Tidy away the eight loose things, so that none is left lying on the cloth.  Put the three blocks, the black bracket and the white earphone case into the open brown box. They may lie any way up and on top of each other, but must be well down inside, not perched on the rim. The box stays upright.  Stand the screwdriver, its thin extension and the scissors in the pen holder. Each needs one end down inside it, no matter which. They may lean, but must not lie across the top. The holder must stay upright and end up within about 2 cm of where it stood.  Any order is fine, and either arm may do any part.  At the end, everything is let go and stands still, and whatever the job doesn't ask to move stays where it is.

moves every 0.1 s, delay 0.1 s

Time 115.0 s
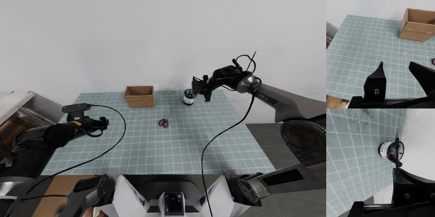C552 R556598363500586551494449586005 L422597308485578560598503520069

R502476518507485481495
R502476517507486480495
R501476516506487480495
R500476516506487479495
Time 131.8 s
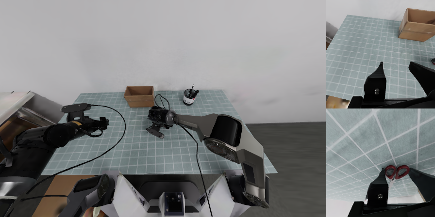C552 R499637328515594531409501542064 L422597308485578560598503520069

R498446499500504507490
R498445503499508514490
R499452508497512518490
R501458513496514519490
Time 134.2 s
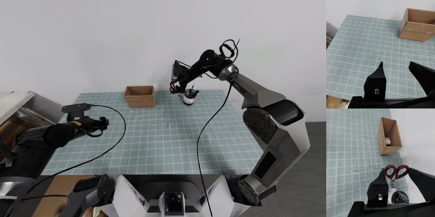C552 R512585361442577526512476596064 L422597308485578560598503520069

R517452523499514522490
R519454524500513521490
R513462518501509517490
R515470519500508515490
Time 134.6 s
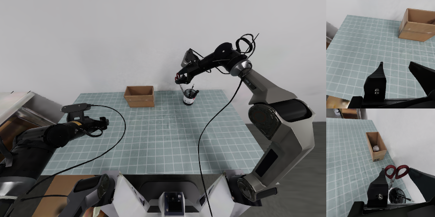C552 R521574371433565536535484592064 L422597308485578560598503520069

R518474520499508515490
R517476518500508514490
R515479515500506513490
R511480513501505511490
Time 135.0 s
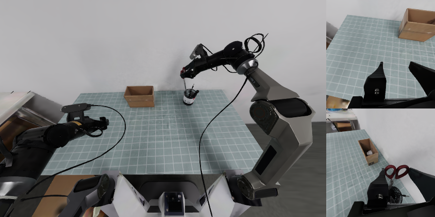C552 R528571377430558541545491589064 L422597308485578560598503520069

R509482512501504510490
R507482510501503509490
R502482506502501507490
R500484504502501506490
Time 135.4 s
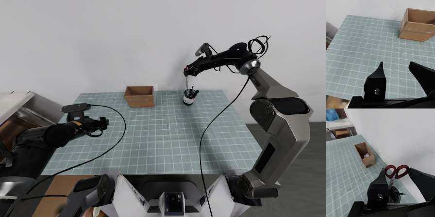C552 R533571382429554544551497586064 L422597308485578560598503520069

R499487502502500505490
R500488502502500505490
R501489502502500505490
R501490503502500505490
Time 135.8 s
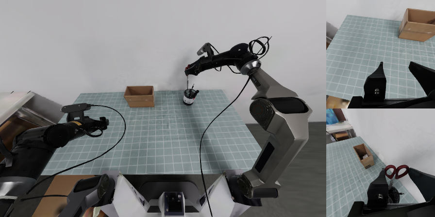C552 R535571383428553545553499585064 L422597308485578560598503520069

R500491503502500505490
R498491501503500504490
R496490500503499503490
R495488499503498502490
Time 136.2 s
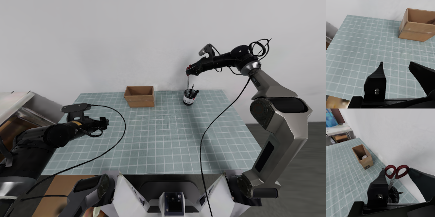C552 R537572385428551546555502584064 L422597308485578560598503520069

R494485498504498502490
R494485498504498502490
R494485497503498502490
R494485497503498502490
R494485498503498503490
R494485498503498502490
R494485497503498502490
R494485497503498503490
R494485497504498502490
R494485497503498502490
R494485497503498502490
R494485497503498503490
R494485497503498502490
R494485497503498502490
R494485497503498503490
R493485497503498502490
R494485497503498502490
R494485497503498503490
R493485497504498502490
R494485497503498502490
R494485497503498502490
R493485497503498502490
R493485497503498502490
R495494496503498502490
R496502496503498502490
R498515496504498502490
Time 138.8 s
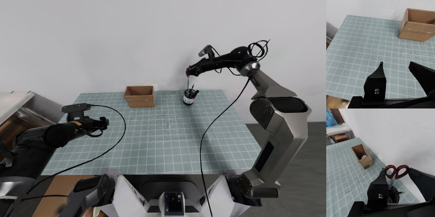C552 R537575385428552546555502584064 L422597308485578560598503520069

R499520496505498503490
R498507497506499503490
R498506498506499502490
R499509497506499502490
